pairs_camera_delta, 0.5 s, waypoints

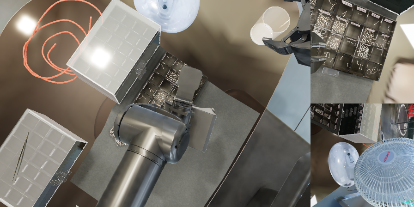R 252 -193 783, -74 -28 61, 42 -90 11, 105. L 57 22 933, 5 -16 99, 96 27 -1, 16. Camera 976, 0 -16 -99

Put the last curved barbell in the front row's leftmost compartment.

R: position x=+0 y=+0 z=+0 | L: position x=-109 y=+126 z=-4 rotation rx=-14.9 ry=-2.8 rz=+19.7 grip=-1
